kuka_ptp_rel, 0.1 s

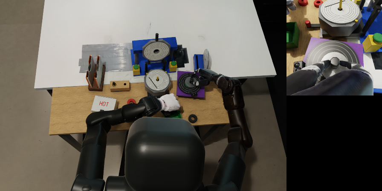R joints -48 -32 16 25 -23 7 52, 547 -184 87, -5 70 -71, 99 11 3, 17, tips -19 88 180, -20 125 190, -27 87 128, -44 92 126, -64 97 121. L joints -56 12 -55 -6 42 14 -55, 379 -91 65, -11 -5 -99, 49 -87 -1, 18, tips -2 106 162, -4 150 168, 13 111 115, 30 104 112, 46 110 111. Camera -16 42 1180, 40 1 -92, 5 -100 1

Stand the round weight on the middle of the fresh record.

R: GRIP(0.0)
L: PTP_REL {A1 0.52, A2 -0.02, A3 -0.31, A4 0.65, A5 0.32, A6 -0.51, A7 0.88}
L: GRIP(0.0)
